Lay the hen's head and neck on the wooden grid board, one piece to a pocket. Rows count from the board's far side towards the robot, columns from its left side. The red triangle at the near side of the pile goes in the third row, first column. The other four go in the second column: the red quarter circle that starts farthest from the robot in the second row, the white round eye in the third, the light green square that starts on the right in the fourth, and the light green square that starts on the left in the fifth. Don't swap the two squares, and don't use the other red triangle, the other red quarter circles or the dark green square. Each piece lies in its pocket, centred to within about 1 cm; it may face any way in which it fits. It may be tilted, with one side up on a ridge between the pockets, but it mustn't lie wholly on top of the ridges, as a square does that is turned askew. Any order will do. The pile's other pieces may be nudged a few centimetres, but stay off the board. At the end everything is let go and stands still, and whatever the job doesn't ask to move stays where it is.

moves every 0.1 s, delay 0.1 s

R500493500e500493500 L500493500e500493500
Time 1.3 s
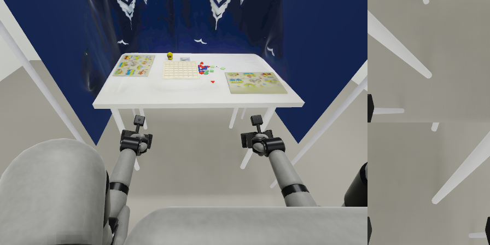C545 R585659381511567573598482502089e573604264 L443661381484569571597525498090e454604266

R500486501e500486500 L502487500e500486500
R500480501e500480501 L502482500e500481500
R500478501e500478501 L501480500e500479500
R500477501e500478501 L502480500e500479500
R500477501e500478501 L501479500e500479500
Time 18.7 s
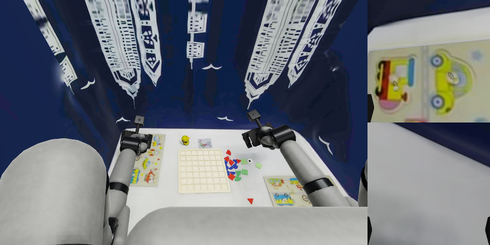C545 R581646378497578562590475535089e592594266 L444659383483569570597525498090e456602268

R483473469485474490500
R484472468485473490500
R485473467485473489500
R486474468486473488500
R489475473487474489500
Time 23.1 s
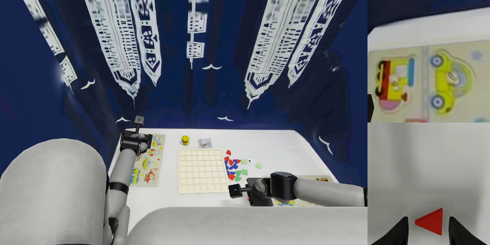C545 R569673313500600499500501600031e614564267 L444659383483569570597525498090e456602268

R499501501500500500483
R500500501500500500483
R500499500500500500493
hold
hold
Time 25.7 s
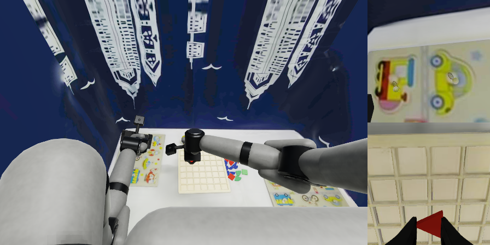C545 R507663353500600500499500600018e564577298 L444659383483569570597525498090e456602268

R480515504
R491514500
R497509500
R498505500
R497501501
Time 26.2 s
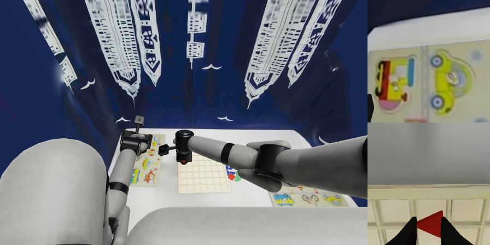C545 R500670355500600499498501600018e552578299 L444659383483569570597525498090e456602268

R497499501
R498499501
hold
hold
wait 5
R500499500500500500514
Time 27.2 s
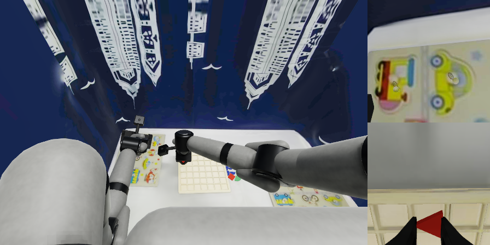C545 R500670355499600499498501600018e551578299 L444659383483569570597525498090e456602268

R500499500500500500511
R500499500500500500506
hold
hold
hold
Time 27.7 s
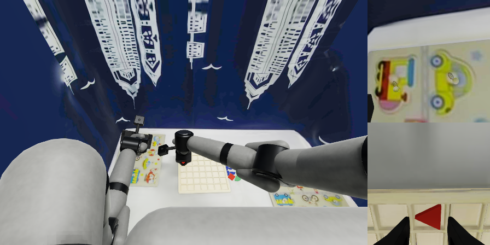C545 R500670355499600499498501600029e552578299 L444659383483569570597525498090e456602268

R503492500
R505484500
R523479501500499499506
R541477502499500499506
R564483502
R577488502498501497500
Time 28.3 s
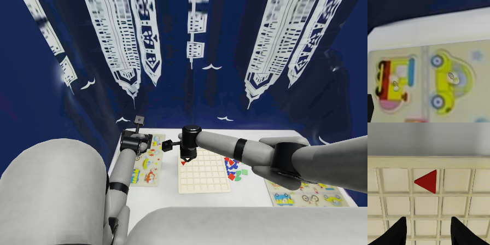C545 R507662356497600501496499600034e564576299 L444659383483569570597525498090e456602268

R583494500498500497500
R581495501
R580498502499500499500
R580499504
R575503502
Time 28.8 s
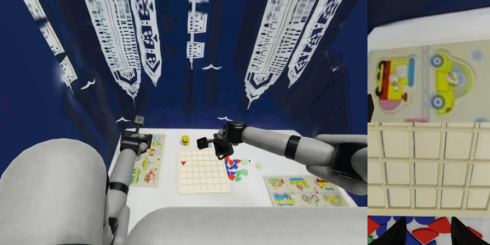C545 R545660358499600499495501600034e590569293 L444659383483569570597525498090e456602268

R569506501500500499500
R553510498
R542513495
R524514496
R511513497
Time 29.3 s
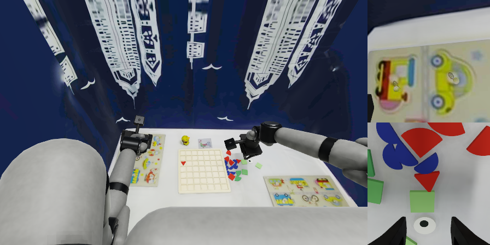C545 R572663360501600500494500600034e600565288 L444659383483569570597525498090e456602268

R503510498
R497507499
R498502501
hold
hold
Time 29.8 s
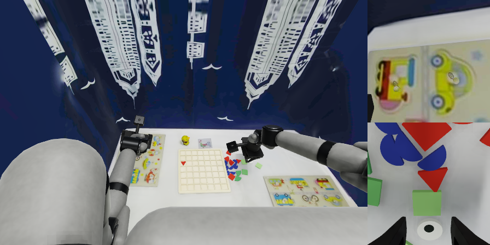C545 R574667359500600499495501600034e599567288 L444659383483569570597525498090e456602268

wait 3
R499504499
R499508499
R498511498
R498511498
R498509499
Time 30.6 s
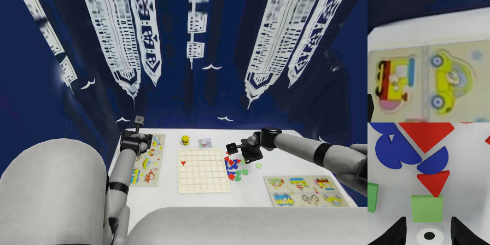C545 R574670359500600499495501600034e598568288 L444659383483569570597525498090e456602268

R499507500
R499504500
R499502500
R499500500500500500483
R499500499500500500483
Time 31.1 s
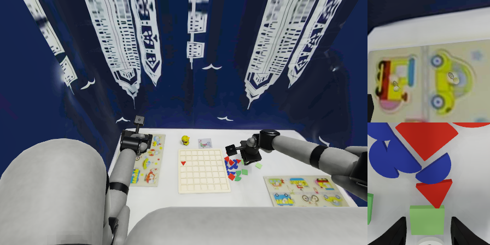C545 R574673359500600499495501600030e596570288 L444659383483569570597525498090e456602268

R499500500500500500493
R500500500
R500500499
hold
R500500499500500500506
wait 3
R500492499
R500484499
R489474497
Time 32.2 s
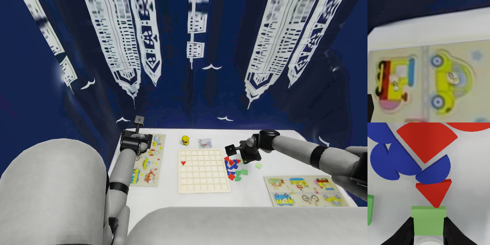C545 R573672358500600500494500600022e597570288 L444659383483569570597525498090e456602268

R478467495
R456469492
R442476488
R431486484
R425490483499500502500
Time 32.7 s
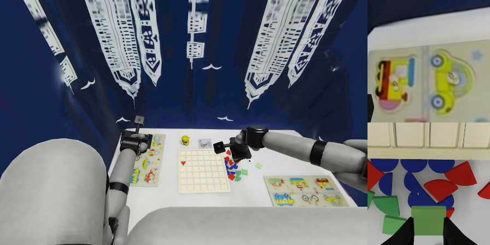C545 R555662353501600500495500600022e597567289 L444659383483569570597525498090e456602268

R425494485
R426497485
R430504484
R437510483
R453515487
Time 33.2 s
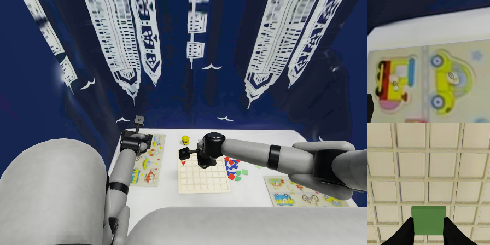C545 R520662345499600500496500600022e580575294 L444659383483569570597525498090e456602268

R463516491
R482515497
R494513498
R499509501
R500505502
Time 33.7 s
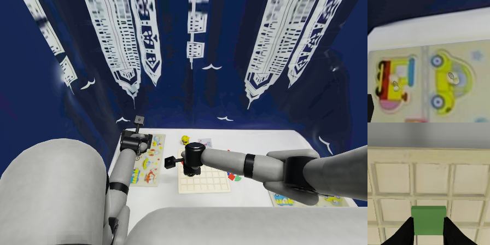C545 R508670341500600499496501600022e568581294 L444659383483569570597525498090e456602268

R497500503
R498498503
R500498503
R500498503
R500498503
R500498503
R500498502
R499498502
R499498501
R500498501
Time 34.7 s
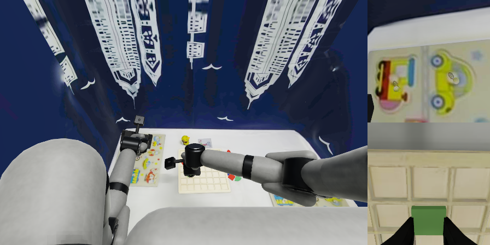C545 R508671341499600499496501600022e567582294 L444659383483569570597525498090e456602268

hold
hold
R500499500500501500514
R500499500500501500508
hold
hold
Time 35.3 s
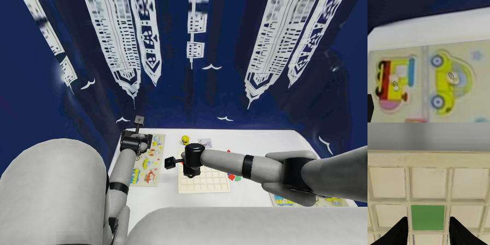C545 R508671341499600499496501600031e567582294 L444659383483569570597525498090e456602268

hold
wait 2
R503492500
R505486501
R521480503500504499505
R536480502498509499505
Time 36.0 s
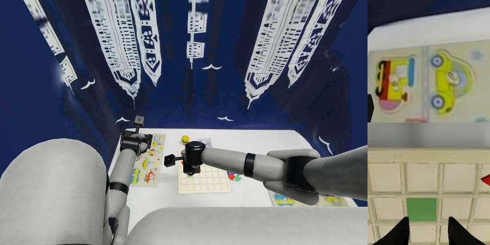C545 R508667342498600501497499600031e570580294 L444659383483569570597525498090e456602268

R556484504498514499500
R567487507498517499500
R575492507498521498500
R574495506499523499500
R572500502499523499500
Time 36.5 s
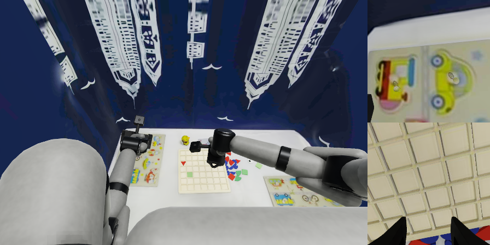C545 R537658348499600501526499597034e587576290 L444659383483569570597525498090e456602268

R571504499498522499500
R571506500497521500500
R570506502498519500500
R564509502498515500500
R558513500498512500500
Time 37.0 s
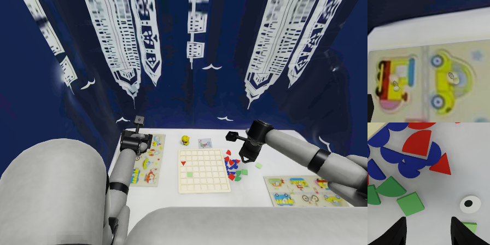C545 R573658353499600501560499580034e599576281 L444659383483569570597525498090e456602268

R544514498498507500500
R533514498
R517514497
R508513497
R501511497
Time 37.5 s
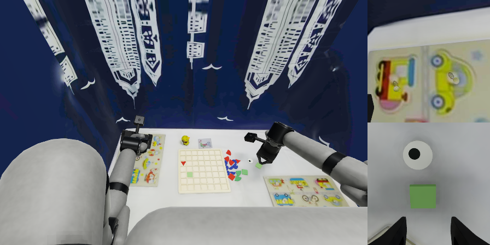C545 R591664354500600500567500575034e602575279 L444659383483569570597525498090e456602268

R497508498
R497504499
hold
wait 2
R500505499
R499509499
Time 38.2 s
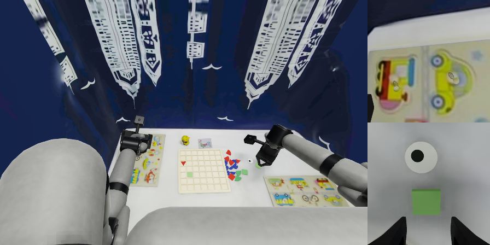C545 R591667353499600499567501575034e601577279 L444659383483569570597525498090e456602268

R498512498
R498512499
R499509500
R499507500
R499504500
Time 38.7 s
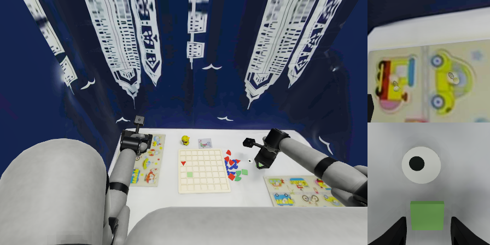C545 R591672353500600499567501575034e599579280 L444659383483569570597525498090e456602268

R499503499
R499501500500500500483
R500500500500500500483
R500500500500500500493
hold
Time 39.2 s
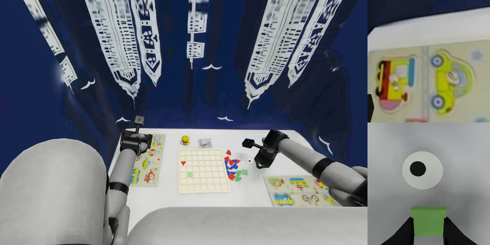C545 R590673353499600499567501575022e598579280 L444659383483569570597525498090e456602268

hold
hold
R500499500500500500506
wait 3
R500492500
R500484500500499500500
R487475499500495500500
R474471496499492501500
R452473498499487502500
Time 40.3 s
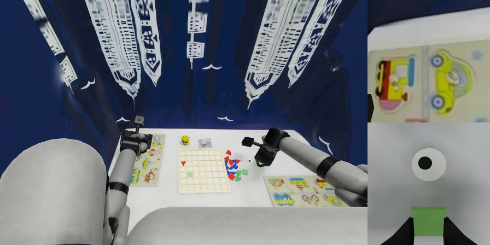C545 R588668353501600500563499578022e600577279 L444659383483569570597525498090e456602268

R440478498499484501500
R433485497499481500500
R427487500500478501500
R426489501501477501500
R428491502501478501500
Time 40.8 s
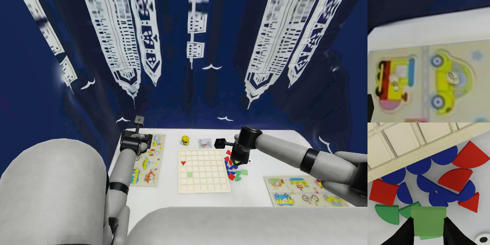C545 R555661350500600499534501594022e595574286 L444659383483569570597525498090e456602268

R428497500500479501500
R428500499499480501500
R431504498499484501500
R436506499500488501500
R451511498500493500500
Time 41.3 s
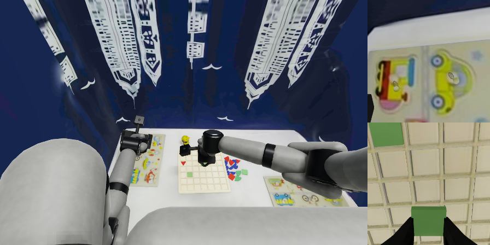C545 R521663349500600500502500600022e577576295 L444659383483569570597525498090e456602268

R463514497499497500500
R481516495
R492514497
R500510500
R501506500
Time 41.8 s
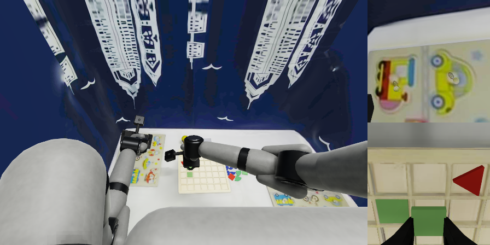C545 R508670348500600499497501600022e564580296 L444659383483569570597525498090e456602268

R498502500
hold
hold
hold
hold
R500499500500500500514
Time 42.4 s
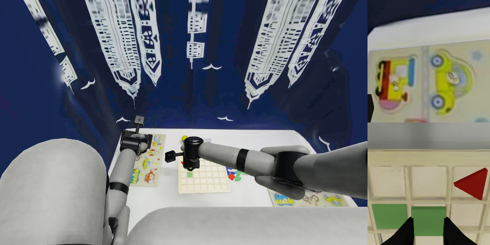C545 R508671348500600499497501600022e563580296 L444659383483569570597525498090e456602268

R500499500500500500508
hold
hold
hold
hold
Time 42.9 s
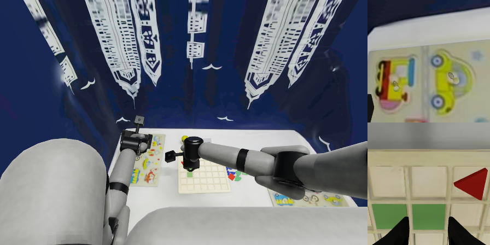C545 R508671348500600499497501600030e564580296 L444659383483569570597525498090e456602268

hold
R502492501
R504485502
R517477508500507500505
R530474512499514500505
R549479521498520499500
R560484525498524499500
